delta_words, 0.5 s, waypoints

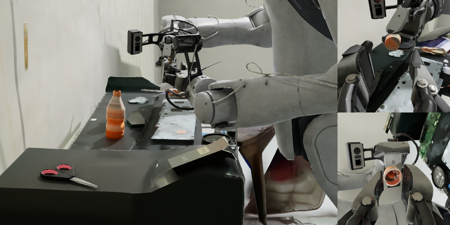R -8 280 1368, -10 15 -98, -7 99 16, 23. L 13 288 1321, -42 -17 89, 91 0 42, 43. Camera 511, 0 30 95, 100 0 0

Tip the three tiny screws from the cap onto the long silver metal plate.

R right 0 tipaway 0 close 10 L left 5 away 10 tipaway 0 close 1
